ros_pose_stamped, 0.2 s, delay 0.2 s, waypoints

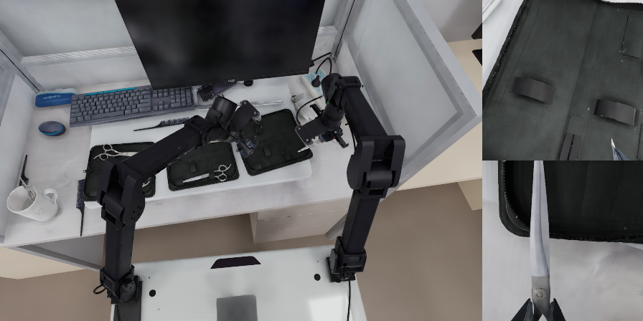R 390 -321 101, -2 2 -100, 94 35 -1, 13. L 414 -71 124, 35 -54 -77, -84 -54 -1, 87. Camera -82 -22 917, 46 -3 -89, -9 -100 -1
right_pose: {position: {x: 0.3902, y: -0.3207, z: 0.1008}, orientation: {x: -0.570, y: -0.822, z: -0.001, w: 0.013}}
right_gripper: {position: 0.0134}
left_pose: {position: {x: 0.4135, y: -0.0713, z: 0.1240}, orientation: {x: 0.824, y: -0.454, z: 0.299, w: 0.160}}
left_gripper: {position: 0.0870}

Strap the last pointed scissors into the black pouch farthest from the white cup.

right_pose: {position: {x: 0.3926, y: -0.3169, z: 0.0808}, orientation: {x: -0.570, y: -0.822, z: -0.002, w: 0.011}}
right_gripper: {position: 0.0063}
left_pose: {position: {x: 0.4131, y: -0.0762, z: 0.0790}, orientation: {x: 0.816, y: -0.465, z: 0.297, w: 0.174}}
left_gripper: {position: 0.0876}
